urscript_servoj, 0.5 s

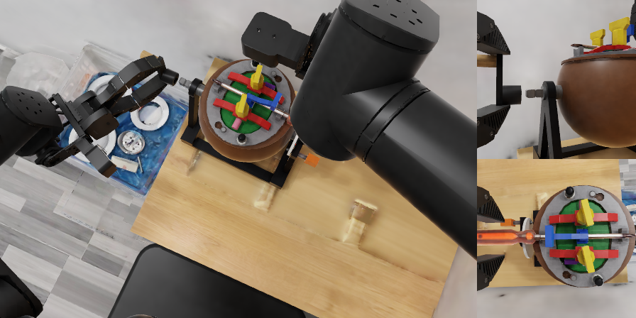R joints -134 -11 118 -90 -75 64 55, 455 -34 248, 0 -3 -100, 100 -5 0, 43. L joints 37 129 -19 -128 11 13 70, 457 271 160, 89 -46 0, 0 1 -100, 67. Camera 211 -4 884, 21 9 -97, 42 -91 0
servoj([-2.3347, -0.2004, 2.0658, -1.5780, -1.3147, 1.1189, 0.9649]) # right
rq_move(152) # right
servoj([0.6402, 2.2554, -0.3235, -2.2342, 0.1885, 0.2277, 1.2135]) # left
rq_move(97) # left

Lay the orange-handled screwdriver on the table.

servoj([-2.3127, -0.1974, 2.0525, -1.5820, -1.3164, 1.1314, 0.9428]) # right
rq_move(193) # left
